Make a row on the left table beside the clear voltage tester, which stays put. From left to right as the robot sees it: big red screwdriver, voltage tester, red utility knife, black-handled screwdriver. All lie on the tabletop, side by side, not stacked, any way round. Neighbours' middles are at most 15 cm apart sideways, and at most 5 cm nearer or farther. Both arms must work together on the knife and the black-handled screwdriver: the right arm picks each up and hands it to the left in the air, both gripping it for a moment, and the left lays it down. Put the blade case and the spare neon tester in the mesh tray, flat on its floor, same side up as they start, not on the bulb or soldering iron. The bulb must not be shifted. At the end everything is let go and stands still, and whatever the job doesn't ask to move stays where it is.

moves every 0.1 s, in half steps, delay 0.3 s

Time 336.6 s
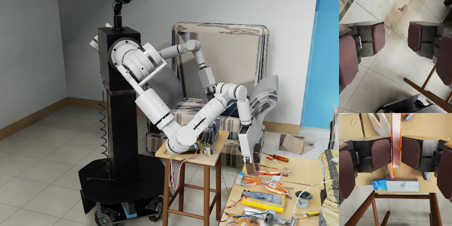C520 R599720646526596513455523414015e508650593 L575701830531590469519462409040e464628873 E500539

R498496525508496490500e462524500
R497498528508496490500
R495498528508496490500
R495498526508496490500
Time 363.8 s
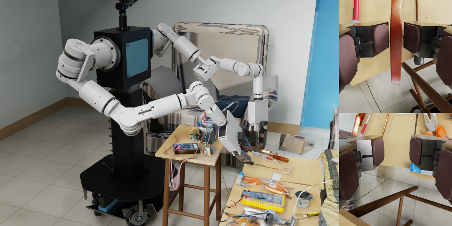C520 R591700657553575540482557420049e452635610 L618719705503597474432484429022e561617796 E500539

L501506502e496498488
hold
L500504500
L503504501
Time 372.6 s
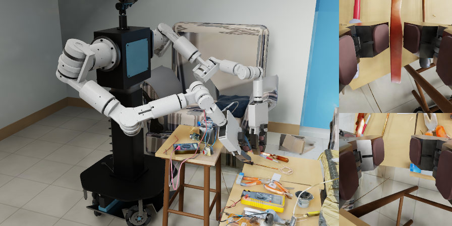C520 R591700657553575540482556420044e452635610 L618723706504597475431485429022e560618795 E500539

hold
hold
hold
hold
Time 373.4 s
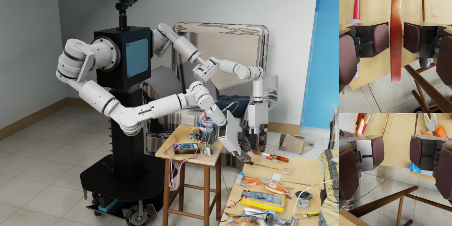C520 R591700657553575540482556420044e452635610 L618724706504597475431484429022e560618794 E500539

L499518494
L500516496
L499512498
L500508500
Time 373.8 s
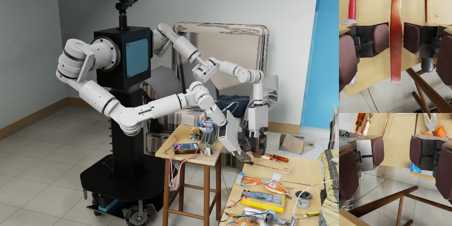C520 R591700657553575540482556420044e452635610 L618728705503597475432484429022e559618792 E500539

L500506500
L500506500
L500506500
L500506500
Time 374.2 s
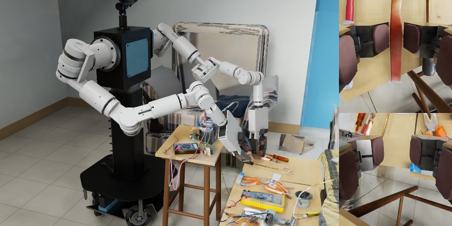C520 R591700657553575540482556420044e452635610 L619730704503597475432484429022e558618791 E500539

L500504500
hold
L500500500500500500510
L500498500500500500510
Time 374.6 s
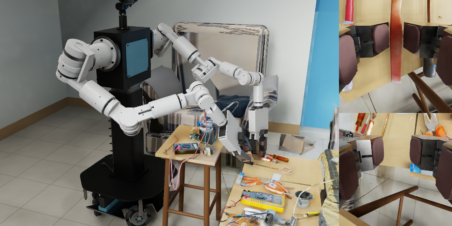C520 R591700657553575540482556420044e452635610 L619731704504597475432484429022e558618791 E500539

L500498500500500500510
L500498500500500500507
hold
hold
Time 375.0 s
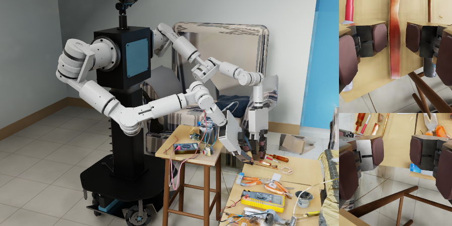C520 R591700657553575540482556420044e452635610 L619731704504597475432484429036e558618791 E500539

hold
hold
L500482504
L499466507
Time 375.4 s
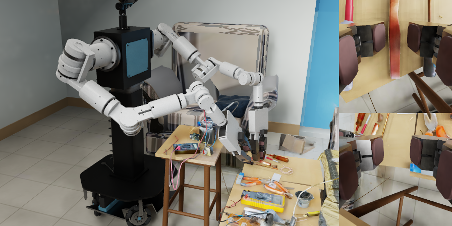C520 R591700657553575540482556420044e452635610 L619731704503597475432484429038e558618791 E500539

L497456508498498501500
L496448509
L489440505493492504500
L479434499486488507500
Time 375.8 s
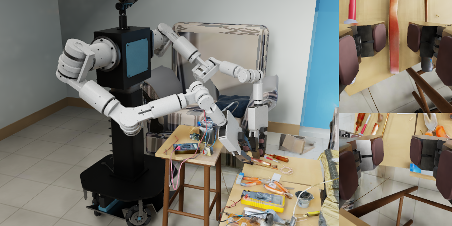C520 R591700657553575540482556420044e452635610 L618725705503597475432484429038e559619794 E500539

L470428495480484510500
L466422491477478512500
L471440492482482509500
L478458496488488506500
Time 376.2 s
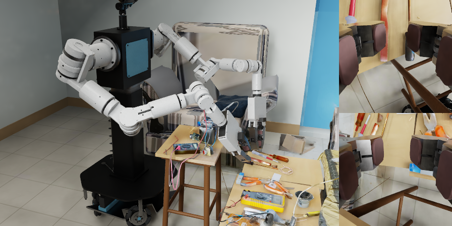C520 R591700656553575540482556420045e452635610 L614710705501594466439474425038e561623803 E500539

L487478497493494504500
L497494499
hold
hold
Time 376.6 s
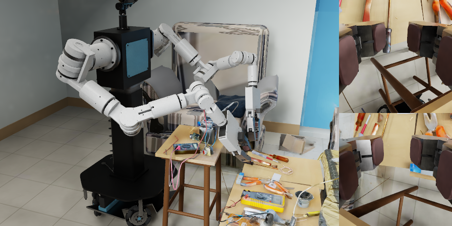C520 R591700657553575540482557420044e452635610 L609700703500590457448463423038e560628811 E500539

hold
hold
hold
hold
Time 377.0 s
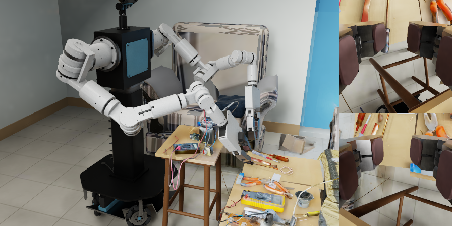C520 R591700657553575540482557420045e452635610 L609700704500590457448463423038e560628811 E500539

hold
hold
hold
hold
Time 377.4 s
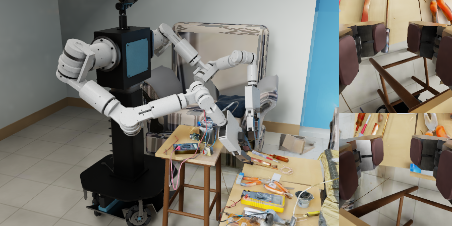C520 R591700657553575540482557420045e452635610 L609700703500590457448463423038e560628811 E500539

hold
hold
hold
hold
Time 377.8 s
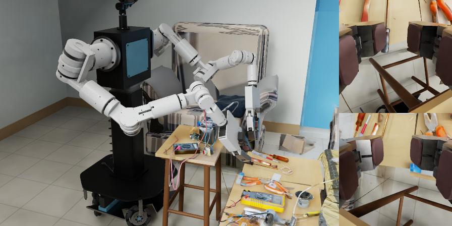C520 R591700657553575540482557420045e452635610 L609700703500590457448463423038e560628811 E500539

hold
hold
hold
hold
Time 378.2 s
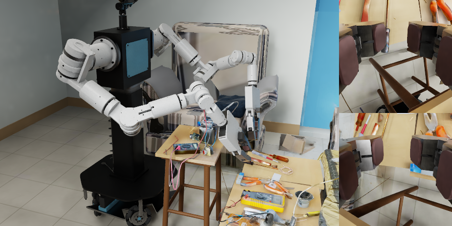C520 R591700657553575540482557420046e452635610 L609700703500590457448463423038e560628811 E500539

hold
hold
hold
hold
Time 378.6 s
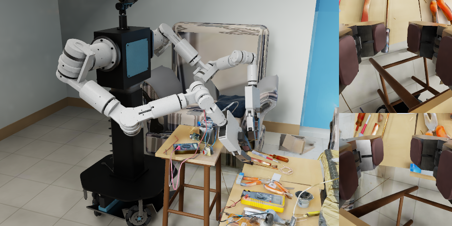C520 R591700657553575540482556420046e452635610 L609700703500590457448463423038e560628811 E500539

hold
hold
hold
hold
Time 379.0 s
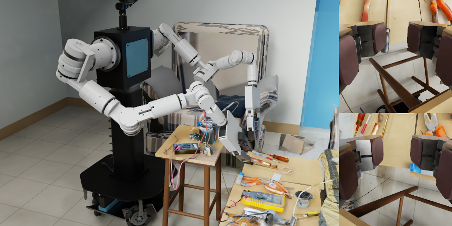C520 R591700657553575540482556420047e452635610 L609700703500590457448463423038e560628811 E500539

hold
hold
hold
hold
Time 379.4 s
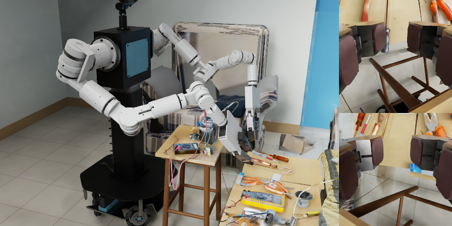C520 R591700657553575540482556420047e452635610 L609700703500590457448463423038e560628811 E500539

hold
hold
hold
hold
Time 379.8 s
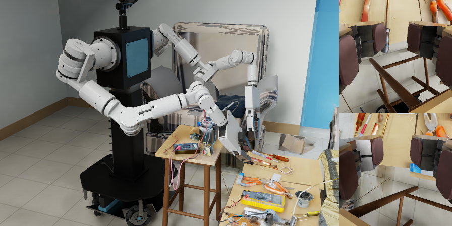C520 R591700657553575540482556420047e452635610 L609700703500590457448463423038e560628811 E500539

hold
hold
hold
hold
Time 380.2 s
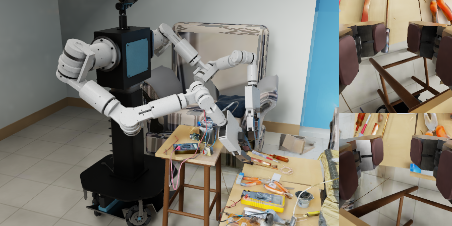C520 R591700657553575540482556420048e452635610 L609700703500590457448463423038e560628811 E500539

hold
hold
hold
hold
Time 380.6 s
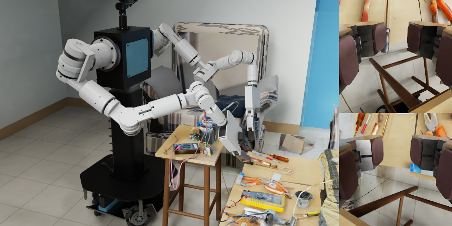C520 R591700657553575540482556420048e452635610 L609700703500590457448463423038e560628811 E500539

hold
hold
hold
hold
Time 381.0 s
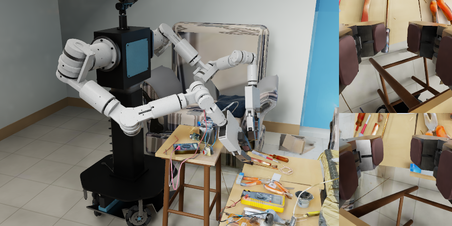C520 R591700657553575540482556420048e452635610 L609700703500590457448463423038e560628811 E500539

hold
hold
hold
hold
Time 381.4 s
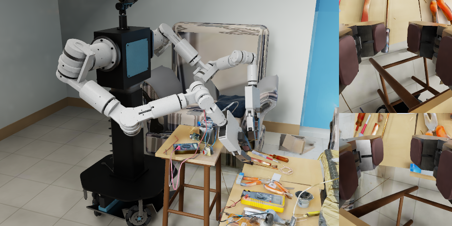C520 R591700657553575540482556420048e452635610 L609700703500590457448463423038e560628811 E500539

hold
hold
hold
hold
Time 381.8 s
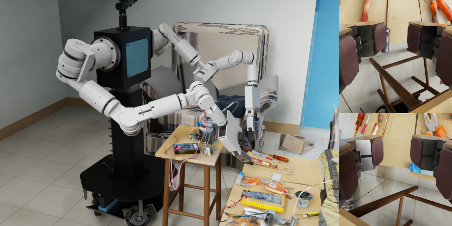C520 R591700657553575540482556420048e452635610 L609700703500590457448463423038e560628811 E500539

hold
hold
R494500488500504500500 B500501506
R488500477 B499500512
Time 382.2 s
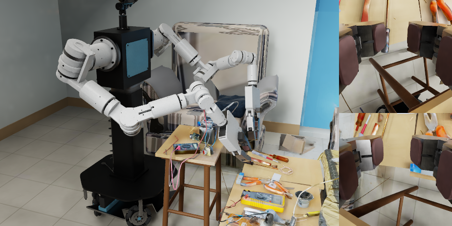C520 R591700657553575540482556420048e452635609 L609700703500590457448463423038e560628811 E500539

R485500471500504500500 B499500517
R485500470500506500500 B499499518
R486500471500506500500 B499499521
R485502474500506500500 B498499522
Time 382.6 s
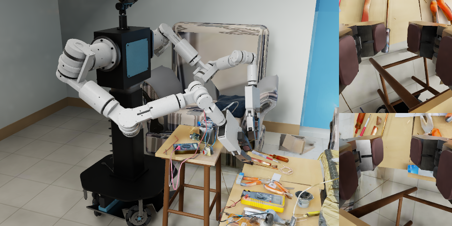C520 R590699653554575539480556420048e451636608 L609700705500590457449463422038e559628812 E500539

R486502471 B498498523
R485502472500504500500 B498498523
R487500471500506500500 B498497523
R485502472500506500500 B498497523
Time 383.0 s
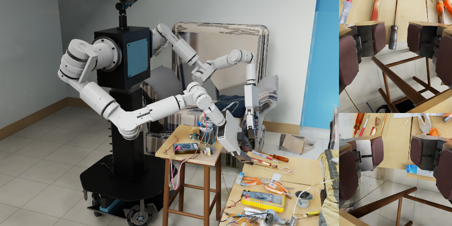C520 R590699653554575539480556420049e451638605 L610700711502590457452463421038e557628817 E500539

R485502471500506500500 B498497524
R486500471500506500500 B498497524
R484500472 B498498524
R484502472500506500500 B498498524
